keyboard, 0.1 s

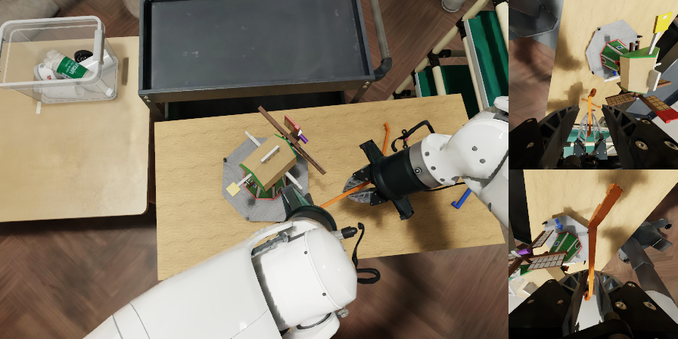R 187 576 94, -47 88 -11, 47 14 -87, 7. L 111 531 47, 27 90 35, -48 -18 86, 34. Camera 861, 0 97 24, 100 0 0

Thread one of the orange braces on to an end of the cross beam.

R> x7 L> d1 f2 w1
